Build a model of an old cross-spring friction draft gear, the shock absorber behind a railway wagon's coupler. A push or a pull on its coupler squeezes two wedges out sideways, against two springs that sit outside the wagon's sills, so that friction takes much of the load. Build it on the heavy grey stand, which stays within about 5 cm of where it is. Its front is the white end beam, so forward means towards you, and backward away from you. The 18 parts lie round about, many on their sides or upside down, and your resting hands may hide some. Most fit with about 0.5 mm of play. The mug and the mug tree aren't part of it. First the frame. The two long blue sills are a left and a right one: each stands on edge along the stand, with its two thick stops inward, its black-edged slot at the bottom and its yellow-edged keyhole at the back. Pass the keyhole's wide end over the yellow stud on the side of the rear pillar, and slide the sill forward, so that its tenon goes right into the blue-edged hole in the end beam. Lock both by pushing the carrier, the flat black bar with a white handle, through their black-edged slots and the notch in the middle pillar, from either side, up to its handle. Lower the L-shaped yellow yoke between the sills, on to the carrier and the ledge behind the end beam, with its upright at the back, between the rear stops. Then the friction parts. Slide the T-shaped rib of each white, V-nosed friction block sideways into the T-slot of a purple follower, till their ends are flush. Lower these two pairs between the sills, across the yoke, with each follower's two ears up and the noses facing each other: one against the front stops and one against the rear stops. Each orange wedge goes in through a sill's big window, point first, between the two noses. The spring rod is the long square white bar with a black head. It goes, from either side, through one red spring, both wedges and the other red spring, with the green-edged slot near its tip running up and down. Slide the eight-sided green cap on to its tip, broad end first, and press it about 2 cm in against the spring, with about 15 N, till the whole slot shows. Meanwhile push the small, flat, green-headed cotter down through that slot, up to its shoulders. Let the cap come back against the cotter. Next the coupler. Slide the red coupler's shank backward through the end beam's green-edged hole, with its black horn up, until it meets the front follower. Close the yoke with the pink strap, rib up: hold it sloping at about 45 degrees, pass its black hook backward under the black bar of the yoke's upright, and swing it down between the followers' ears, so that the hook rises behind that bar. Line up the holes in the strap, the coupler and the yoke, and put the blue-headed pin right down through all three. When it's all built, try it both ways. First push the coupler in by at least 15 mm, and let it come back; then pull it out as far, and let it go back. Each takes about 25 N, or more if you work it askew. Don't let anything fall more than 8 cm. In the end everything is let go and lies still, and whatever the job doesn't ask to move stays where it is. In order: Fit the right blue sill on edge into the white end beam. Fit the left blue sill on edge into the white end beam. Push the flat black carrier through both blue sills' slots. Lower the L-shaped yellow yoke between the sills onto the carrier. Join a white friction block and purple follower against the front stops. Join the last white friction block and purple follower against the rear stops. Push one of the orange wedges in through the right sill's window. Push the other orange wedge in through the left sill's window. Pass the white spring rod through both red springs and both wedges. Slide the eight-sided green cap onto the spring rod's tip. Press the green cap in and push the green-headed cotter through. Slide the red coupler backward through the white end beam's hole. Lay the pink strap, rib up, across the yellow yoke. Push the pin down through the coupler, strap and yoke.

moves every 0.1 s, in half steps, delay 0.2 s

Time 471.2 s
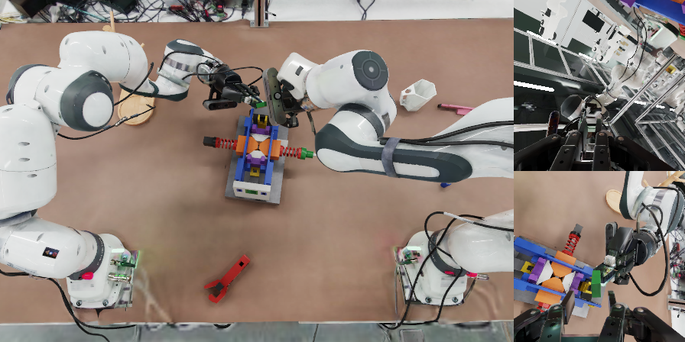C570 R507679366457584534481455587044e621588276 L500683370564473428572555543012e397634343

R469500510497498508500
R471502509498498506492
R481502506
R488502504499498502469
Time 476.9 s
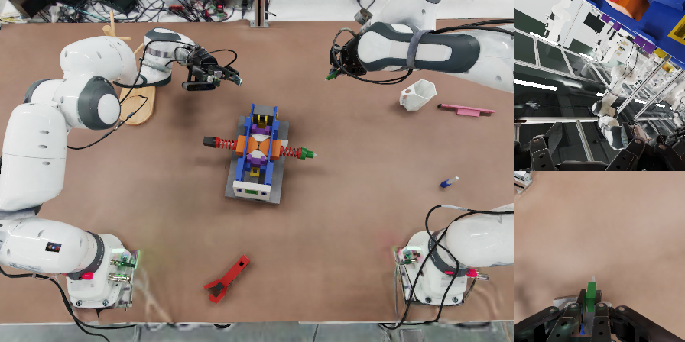C570 R560702406468594513581534452012e625591299 L479691393564472428572554543076e389654352

R511504361466586507490
R504502356466586505490
R498502350469586503490
R498502344470586502490
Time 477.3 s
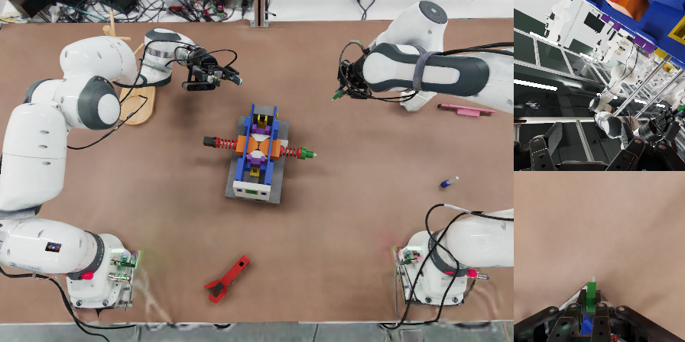C570 R562705391471595509555524420012e626588289 L479691393564472428572554543076e389654352

R497500346474580501490
R499500351476574502490
R502498373483558500490
R504496391487546500490
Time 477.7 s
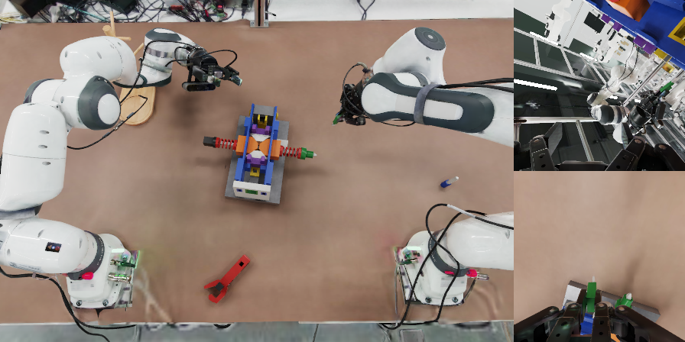C570 R561707370473596504516508402012e626587275 L479691393564472428572554543076e389654352

R503494416493532502490
R501494434495524502490
R501492458499514504490
R499492474501508503490
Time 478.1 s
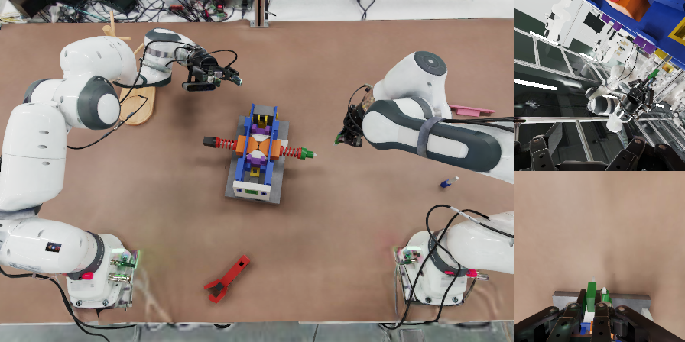C570 R561708355476597502492500400012e627588261 L479691393564472428572555543076e389654352

R497492484
R495492490
R495492490
R495492490
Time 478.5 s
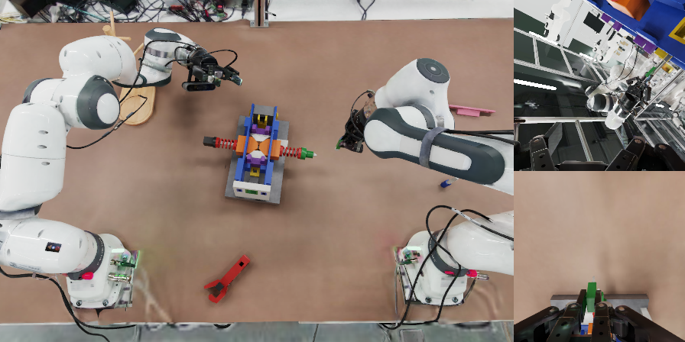C570 R561708352476597503488500401012e628589257 L480691393564472428572555543076e389654352

R497492490
R498492493
R500494496
hold
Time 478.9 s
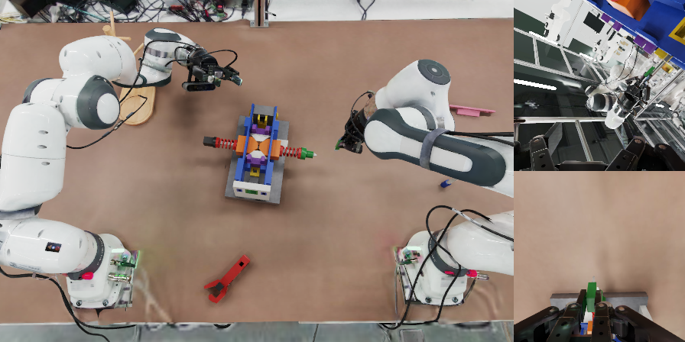C570 R561707351475597503487500401012e628589256 L480691393564472428572555543076e389654352

hold
hold
hold
hold
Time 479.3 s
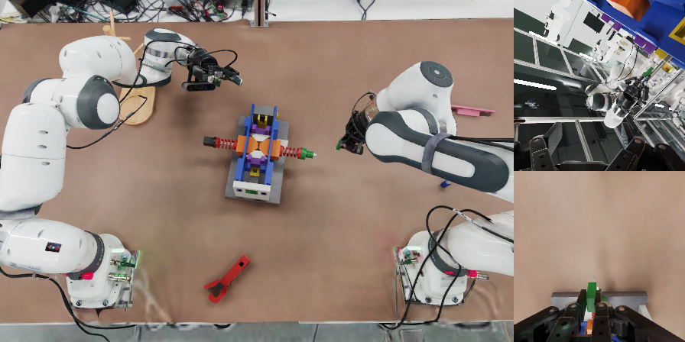C570 R561707350475597504487501401012e628590254 L480691393564472428572555543076e389654352

hold
hold
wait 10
R499500504
R499498504
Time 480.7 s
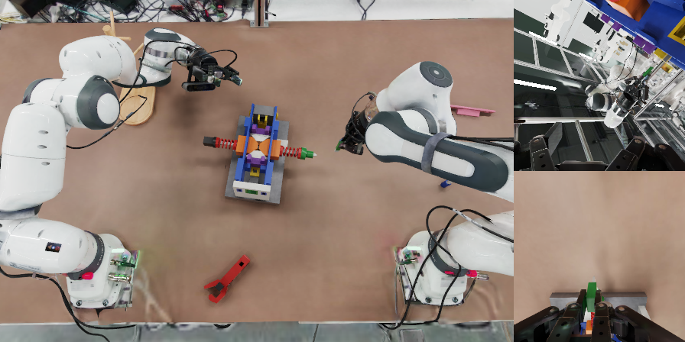C570 R561707350475597504488501401012e628590254 L479691393564473428572554543076e389654352

R499498504 L512502507508498496500
R500498504 L526504512515496493500
L542508520526490488500
L558510523535488485500
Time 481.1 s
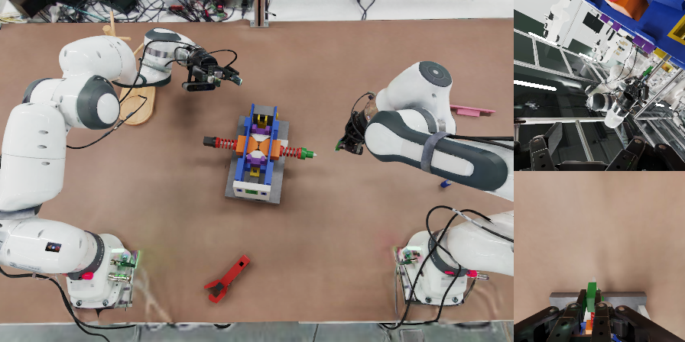C570 R560707350475597503488500401012e628590255 L480691393564473428572553544076e390654352

L574514529548484479500
L584518533558484475500
L588522534570484470500
L589524535577484469500
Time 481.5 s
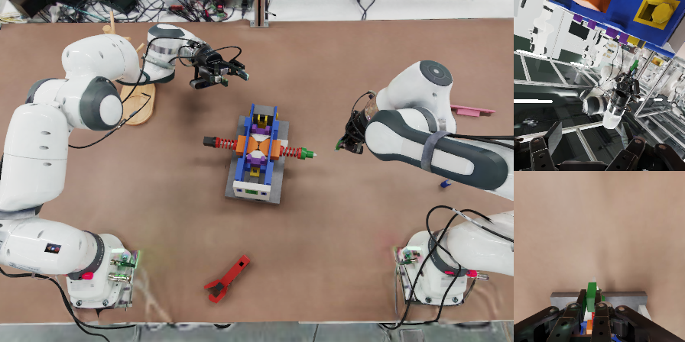C570 R561707351475597504487500401012e628590255 L486692396568480429572538558076e392654351

L586526527581486466500
L583526522583488466500
L579526512585492467500
L575526504584494469500
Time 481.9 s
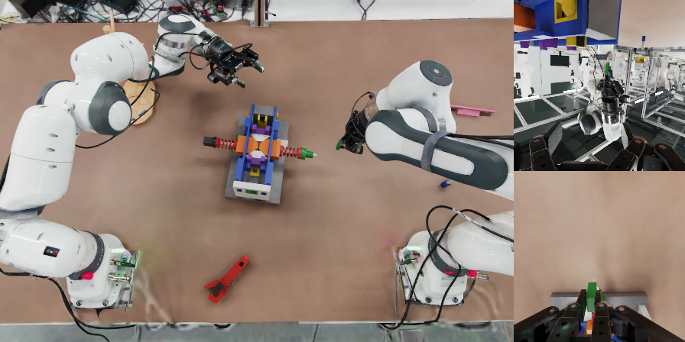C570 R561707351474597504487500401012e628590255 L499695400572496431569501573076e397655350

L570522494585498472500
L567518486586502474500
L560520475586504476500
L557520468585508478500
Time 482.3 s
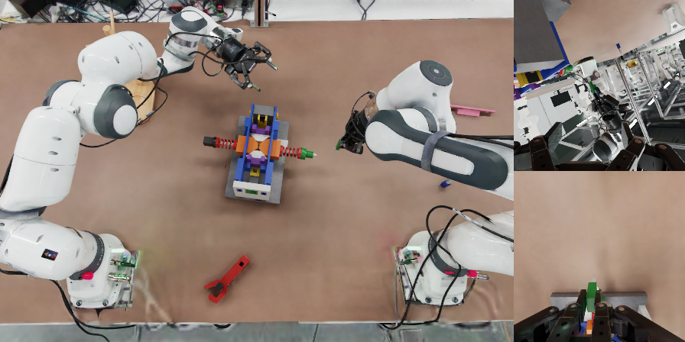C570 R561707351474597504487500401012e628590255 L510699401576513436563458566076e402652348

L549522460584510480500
L544524456586514480500
L539524452585516482500
L536524449585520484500
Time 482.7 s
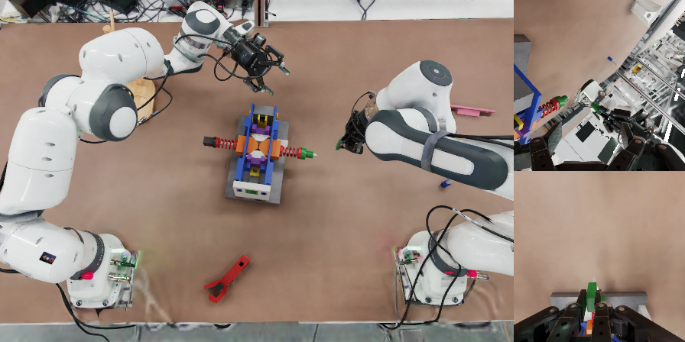C570 R561707351474597504487500401012e628590255 L519702398577529443556425537076e406643343

L533524446583524488500
L531524445583526490500
L528522442582528492500
L525522439581530494500
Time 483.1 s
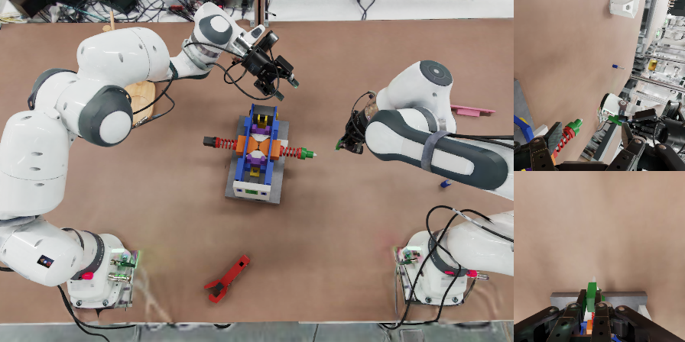C570 R561707351474597504487500401012e628590255 L526706392575545451548413494076e410632336

L518522432580534495500
L514520428578538497500
L505518423577540499500
L499516421577542500500
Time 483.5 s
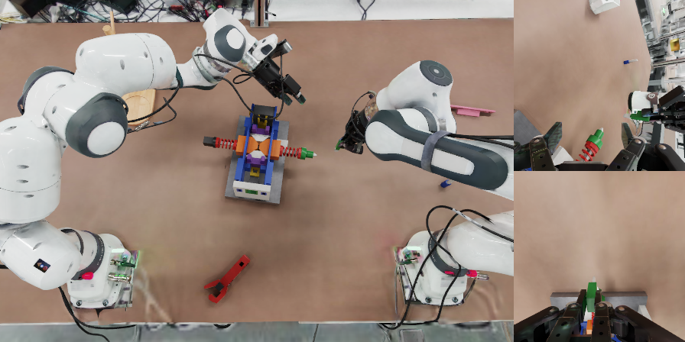C570 R561707351474597504487500401012e628590255 L532710384570562464537425445076e413622327

L491514416576546502500
L484512411573548505500
L477512406570550507500
L472514402569550508500
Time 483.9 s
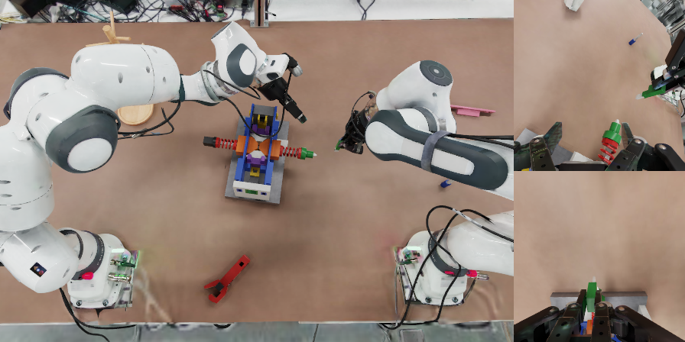C570 R561707351474597504487500401012e628590255 L533713375564572474522450416076e414615319

L473518405562548510500
L474522407555544512500
L487528425541534511500
L497534444529524508500
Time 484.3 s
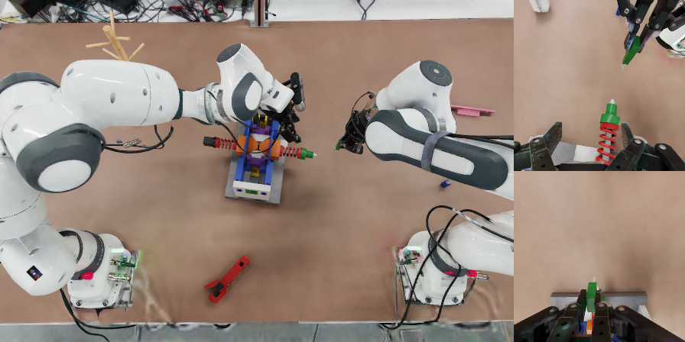C570 R561707351474597504487500401012e628590255 L531716362556582486499484401076e413607309

L507536469518514504500
L514538484508506503500
L513528494
L513520499
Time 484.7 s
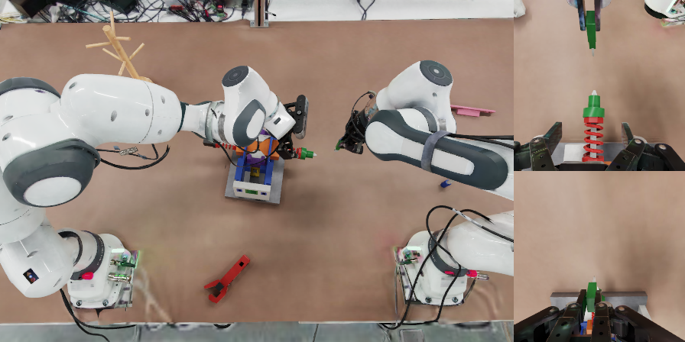C570 R561707351474597504487500401012e628590255 L530720354551586492485500401076e414605305

L515514501
L516508502
L517506500
L517506500
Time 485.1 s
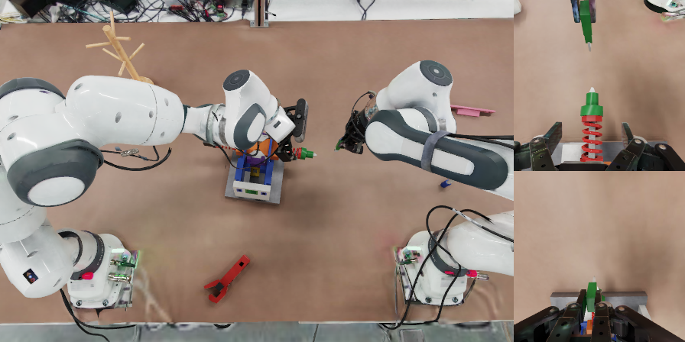C570 R561707351474597504487500401012e628590255 L530722354550586492484500401076e415606305

L515504499
L513502500
L508500501
L504498501
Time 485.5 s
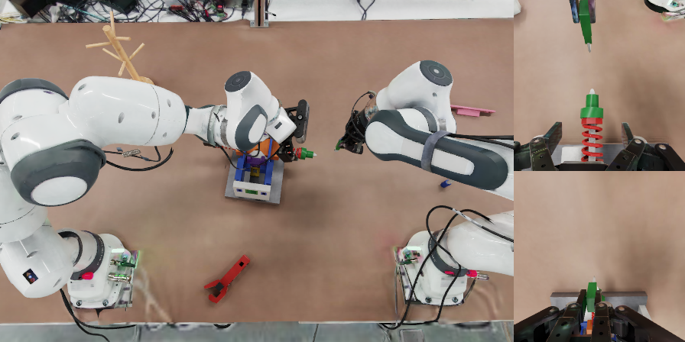C570 R561707351474597504487500401012e628590255 L531723353550586492484500401076e415607305

hold
hold
hold
hold
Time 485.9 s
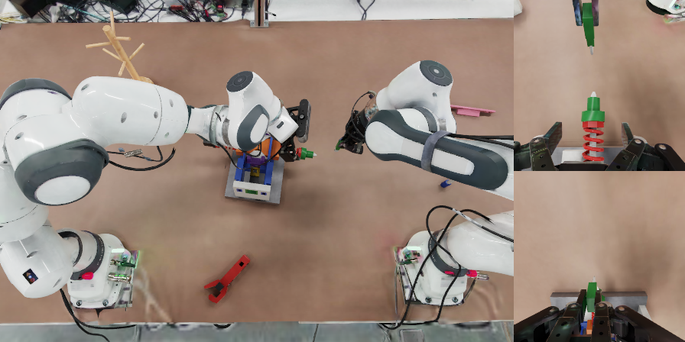C570 R561707351474597504487500401012e628590255 L532723354550586492485500401076e416607306

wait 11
L502514494514500497500
L509528493527500495500
L512540491539502493500
L513552488543504492500
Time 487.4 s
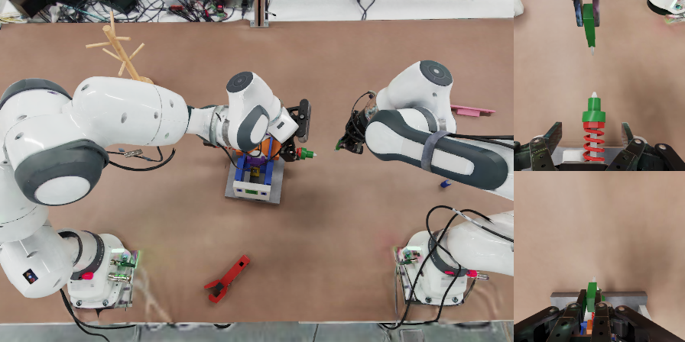C570 R561707351474597504487500401012e628590255 L532723354551586495486502401076e416607305

L513550494532504495500
L511546504520504497500
L510538512511504500500
L512530519506504500500
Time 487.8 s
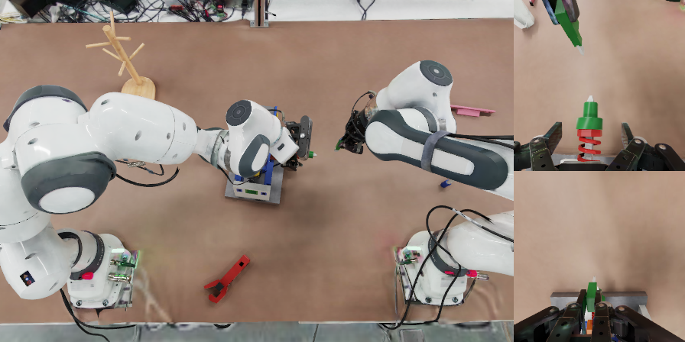C570 R561707351474597504487500401012e628590255 L535729351554583509487519403076e420609303

L516524521
L520524522
L518524521
L518524520
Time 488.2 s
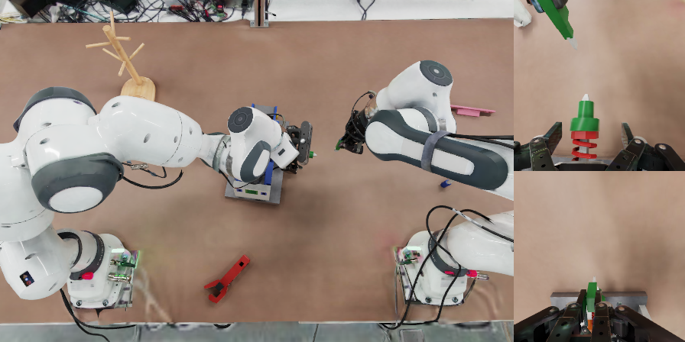C570 R561707351474597504487500401012e628590255 L535732351554584510486521403076e422611304

L517520519505502498495
L515516518505502498495
L513514517505502498489
L512512515504502500494
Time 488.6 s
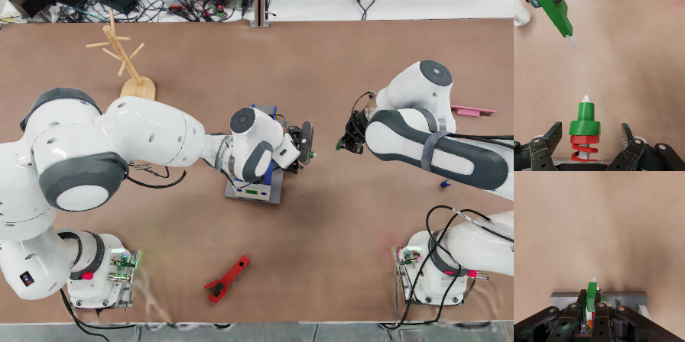C570 R561707351474597504487500401012e628590255 L537734352554584510486521403072e423613305

L510510514504502500489
L510510512504502500494
L509508512504502500489
L505508510503502499494
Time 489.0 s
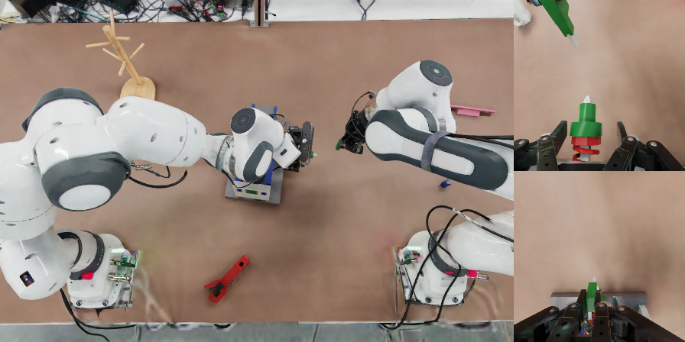C570 R561707351474597504487500401012e628590255 L537734352554583511486522403061e424614306

L502504507502500501460
L499500504500500500460
L497496501500500500460
L498496499500500500460
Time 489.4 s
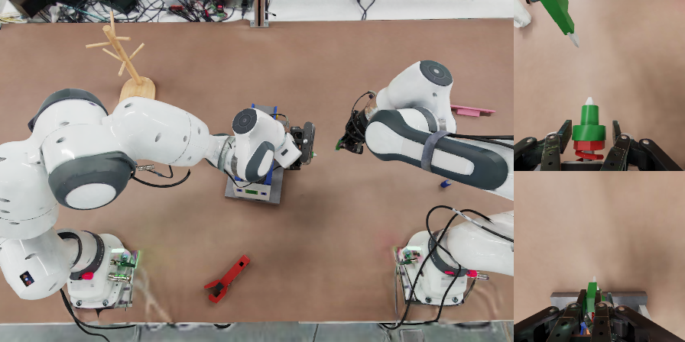C570 R561707351474597504487500401012e628590255 L538736354554583511485523404047e425615306

L497496497500500500460
L497496497500500500460
L497496497
L497496497
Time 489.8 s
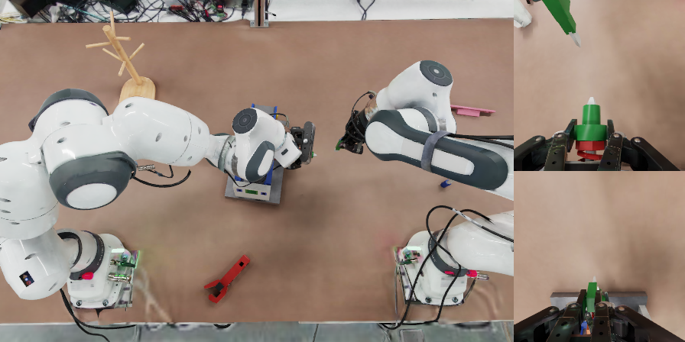C570 R561707351475597504487500401012e628590255 L538735354555583512485523404040e425615306

L497496497
L497496497
L496496499
L496496499
L496496499
L496498499
L496498499
L496500499
L496500499
L496500499
L496500499
L496500499
L496500499
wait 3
L496500500
L491500501
L484502503
L480502503
L471504504499498502490
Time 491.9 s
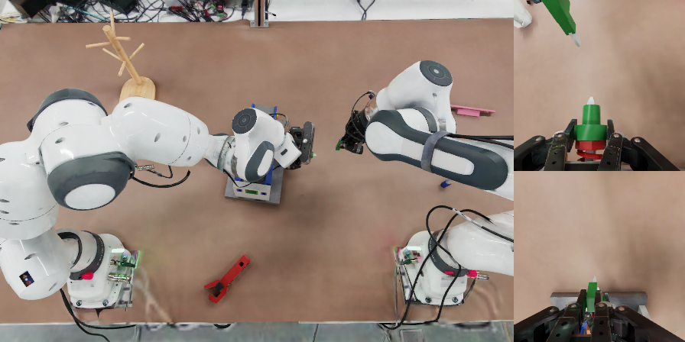C570 R561707351475597504488500401012e628590255 L538735354555583512485523404040e424614306

L463504508
L454506509
L450506509499498504490
L445508510
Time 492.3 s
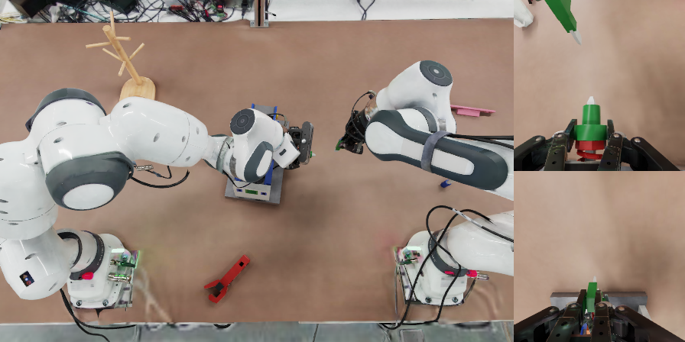C570 R561707351475597504488500401012e628590255 L537735354555583513486524404040e424614306

L443508511
L438510511498498506490
L433510514497498508490
L426512515497498508490
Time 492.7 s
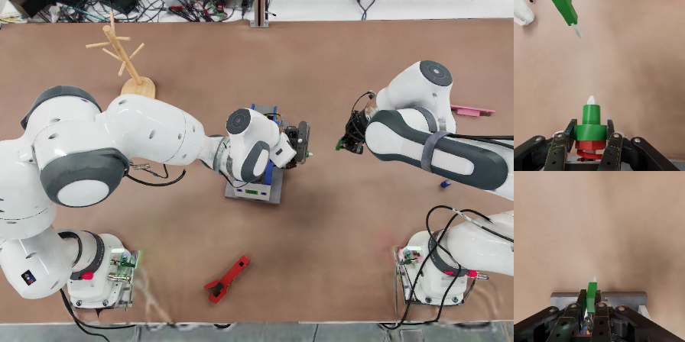C570 R561707351475597504488500401012e628590255 L534735354555583513486524404040e422613307

L422512516497498508490
L419514517497498508490
L415514518499498508490
L414514520499496508490
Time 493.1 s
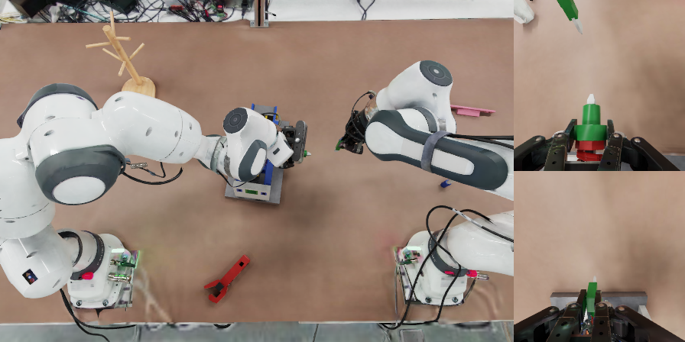C570 R561707351475597504488500401012e628590255 L532735355554583512486524404040e421612307

L414516520498496510490
L414516520498496510490
L412516519498496510490
L412516519498496510490
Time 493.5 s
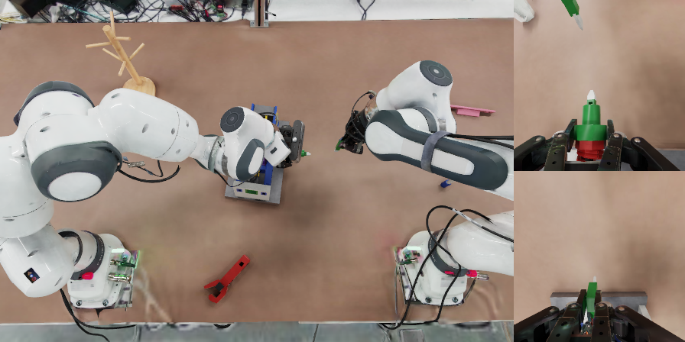C570 R561707351475597504488500401012e628590255 L531735355555583512486523404040e420612308

L412516519498496510490
L414516520498496510490
L414516520500496511490
L414516520500496511490
L414516520500496511490
L414516520500496511490
L414516520500496511490
L413520523500494511490
L411524527500490511490
L416524527500488511490
L418524525500484511490
L423522525501484509490
L428522523499486508490
L437520520497488508490
L444520518497488508490
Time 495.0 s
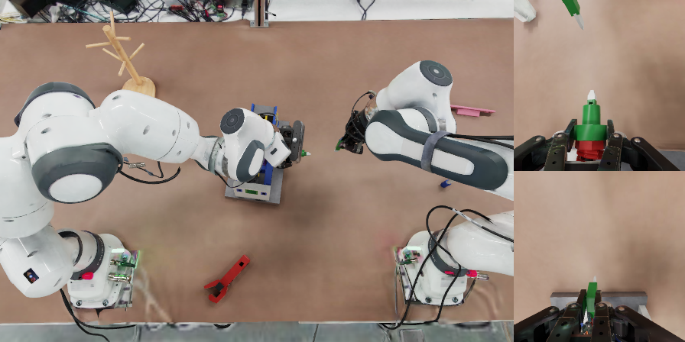C570 R561707351475597504488500401012e628590255 L531735355555583513487524404040e420612308

L454518515497488508490
L464516512497488508490
L472514511496490505490
L482512508496490505490
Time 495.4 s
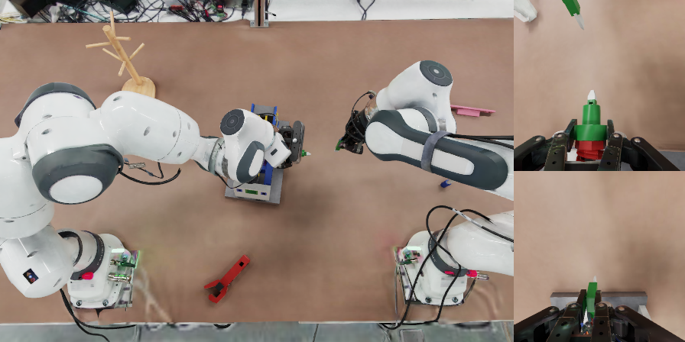C570 R561707351475597504488500401012e628590255 L531735355554583514487525404040e421612307

L492510505495492502490
L499510502495492502490
L506508500495492502490
L515508499493494502490
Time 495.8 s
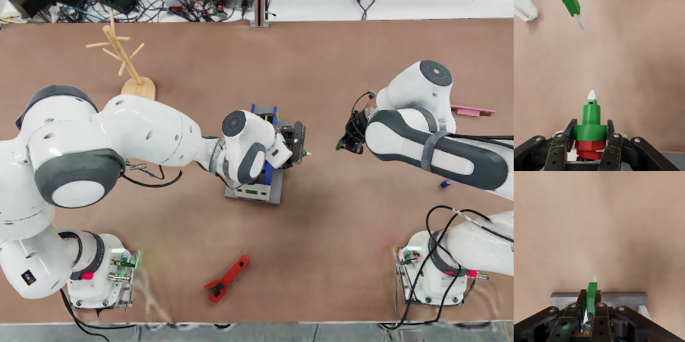C570 R561707351475597504488500401012e628590255 L531735355554583515488526404040e422612306

L522506498494494500490
L527506495494494500490
L528504493494494500490
L530504494494494500490
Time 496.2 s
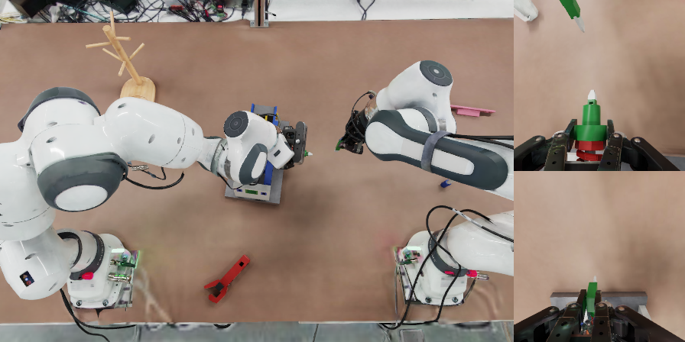C570 R561707351475597504488500401012e628590255 L533735355554583516488526404040e423612305

L530504494494496498490
L531502492492496497490
L526502493492496497490
L524504494492496497490
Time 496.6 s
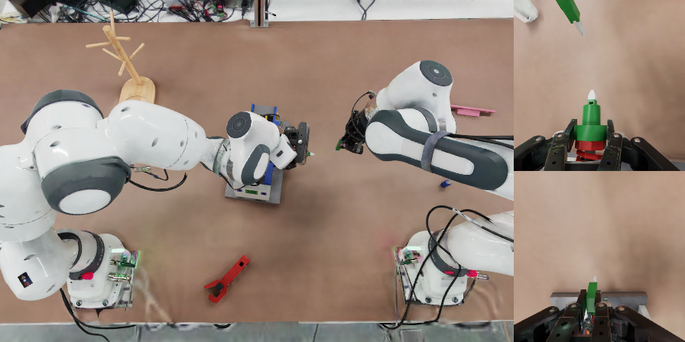C570 R561707351475597504488500401012e628590255 L534735355553583516488526404040e424613304

L524504494494496498490
L524504494494496498490
L524504494494496498490
L522504493494496498490
L522504493494496498490
L522504493494496498490
L522504493494496498490
L522504493494496498490
L525504494494496498490
L528504493494496498490
L532502493494496498490
L535502492494496498490
L535502492494496500490
L537502492494496500490
L537502492494496498490
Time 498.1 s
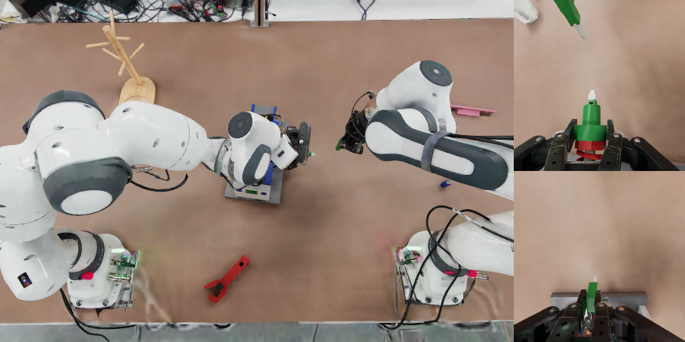C570 R561707351475597504488500401012e628590255 L535735354554583516489526404040e424613304

L535502492494496498490
L532502493494496498490
L532504493494496498490
L531504492492498497490
